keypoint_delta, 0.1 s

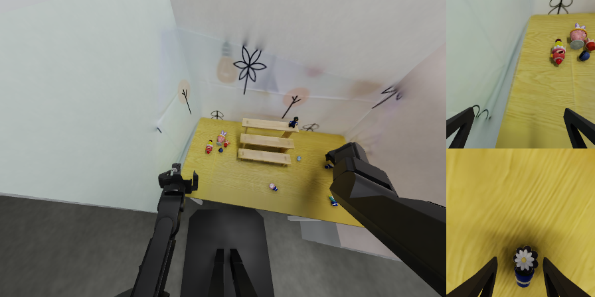R 607 647 274, 22 97 6, 28 -1 -96, 52. L -180 526 182, -10 56 82, 99 15 2, 99. Base. Camera 676, 0 86 50, 100 0 0

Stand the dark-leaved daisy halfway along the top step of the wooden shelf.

R500503499499501505502501496 L500500500 B500500500
